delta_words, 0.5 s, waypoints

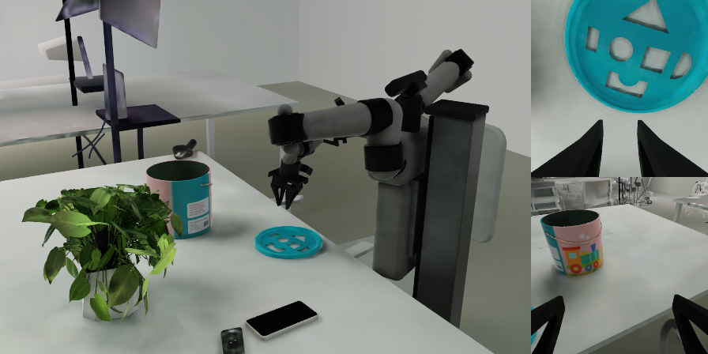R 173 591 2041, -99 15 -4, -4 1 100, 89. L 53 708 1712, -15 99 2, 82 13 -55, 27. Camera 845, 0 34 94, 100 0 0

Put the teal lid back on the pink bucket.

R right 0 tipaway 0 open 1 L right 55 down 66 near 23 tipnear 10 cw 15 tipleft 1 open 1
